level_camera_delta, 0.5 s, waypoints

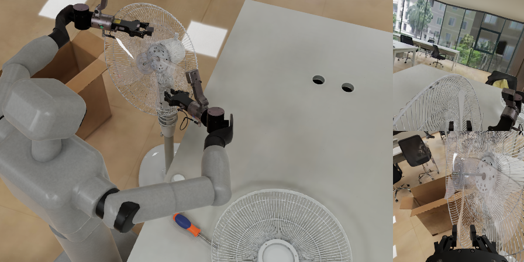R -97 1341 1104, -63 28 72, 77 24 59, 22. L -175 1191 1276, 98 9 -18, -15 -28 -95, 22. Camera 1505, 0 82 57, 100 0 0

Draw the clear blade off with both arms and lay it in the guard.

R441522566500512502499 L500500500500500500499
